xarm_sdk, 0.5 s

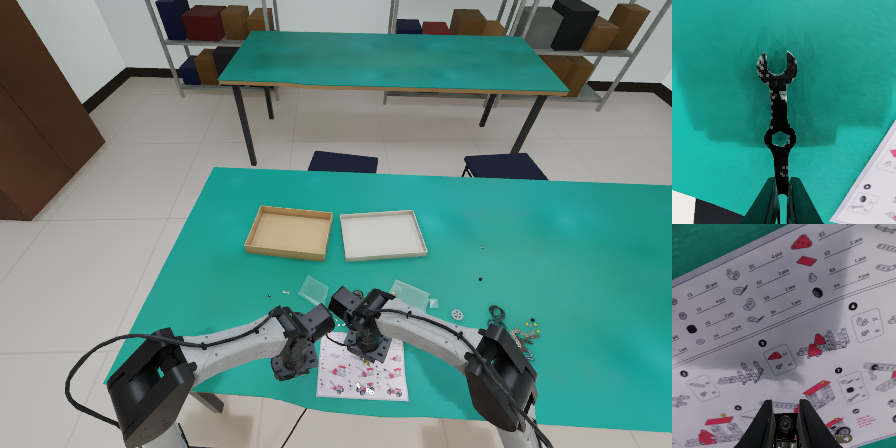R 251 -38 48, -1 -1 -100, -38 -92 1, 13. L 205 134 41, -1 1 -100, 34 -94 -2, 8. Camera -46 25 883, 66 3 -75, 5 -100 0
right.set_servo_cartesian([251.3, -38.2, 47.7, 179.4, 0.1, -22.6])
right.set_gripper_position(116)
left.set_servo_cartesian([204.5, 134.1, 41.5, -179.0, 0.4, 19.8])
left.set_gripper_position(66)

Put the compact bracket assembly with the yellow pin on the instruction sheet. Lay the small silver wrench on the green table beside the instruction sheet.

right.set_servo_cartesian([253.0, -30.6, 16.2, 178.8, 0.0, -22.9])
right.set_gripper_position(65)
left.set_servo_cartesian([206.0, 136.0, 19.8, -179.7, 0.3, 19.2])
left.set_gripper_position(35)
